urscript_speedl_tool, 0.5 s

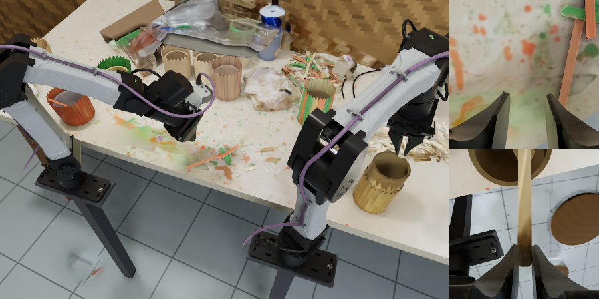R 375 588 467, 28 95 11, 85 -19 -49, 10. L -100 760 655, 53 76 38, 57 2 -82, 28. Camera 852, 0 79 62, 100 0 0

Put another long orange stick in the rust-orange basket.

speedl(in_tool([0.002, 0.000, 0.000, 0.00, 0.01, 0.00]), a=5) # right
rq_move(255) # right
speedl(in_tool([0.006, 0.070, 0.065, -0.01, 0.18, -0.06]), a=5) # left
rq_move(173) # left
